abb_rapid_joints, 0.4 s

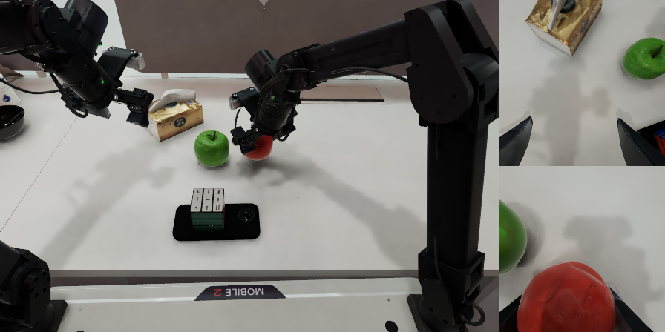R joints 37 111 82 -35 0 -1, 378 -41 43, 32 23 -92, 58 -81 0, 71. L joints -13 78 68 -50 2 7, 329 222 151, 44 -16 -89, -34 -94 0, 86. Camera -199 1 512, 73 -3 -68, -3 -100 2
T_ROB_R: MoveAbsJ [36.7,111.4,81.8,-34.8,0.3,-1.1], vmax, fine, tool0;
T_ROB_R: g_MoveTo 71.4;
T_ROB_L: MoveAbsJ [-13.5,78.5,67.7,-50.2,1.8,6.6], vmax, fine, tool0;
T_ROB_L: g_MoveTo 86.4;

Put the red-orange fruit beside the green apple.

T_ROB_R: MoveAbsJ [36.6,112.1,80.7,-32.6,0.2,-0.5], vmax, fine, tool0;
T_ROB_R: g_MoveTo 87.8;
T_ROB_L: g_MoveTo 87.8;
